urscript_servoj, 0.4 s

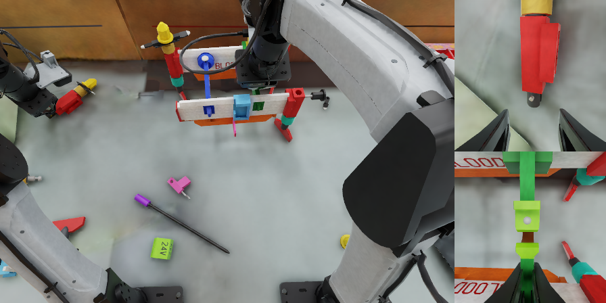R joints 18 116 109 -66 4 14, 438 -69 157, 30 3 -95, 6 -100 -1, 10. L joints 30 133 115 -50 -5 69, 465 481 73, 29 26 -92, -56 -73 -38, 45. Camera 80 6 553, 43 -1 -90, -3 -100 0
servoj([0.3146, 2.0227, 1.8959, -1.1470, 0.0668, 0.2478]) # right
rq_move(230) # right
servoj([0.5227, 2.3243, 2.0072, -0.8656, -0.0831, 1.2015]) # left
rq_move(137) # left

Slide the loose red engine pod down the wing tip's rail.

rq_move(255) # right
servoj([0.5305, 2.3694, 2.0365, -0.8579, -0.0431, 1.2351]) # left
rq_move(134) # left
